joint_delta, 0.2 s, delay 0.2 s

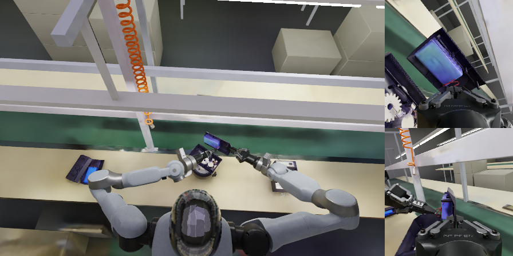R joints -132 -20 55 103 91 27 -29, 491 -182 262, 54 82 -20, 81 -57 -16, 5. L joints 17 -46 47 -119 -127 -14 -27, 475 -114 259, 60 -73 -34, -10 -49 87, 3. Camera -87 14 1412, 52 1 -86, 5 -100 2

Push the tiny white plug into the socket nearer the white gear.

R491499509493458508515495 L432480562482684598374497
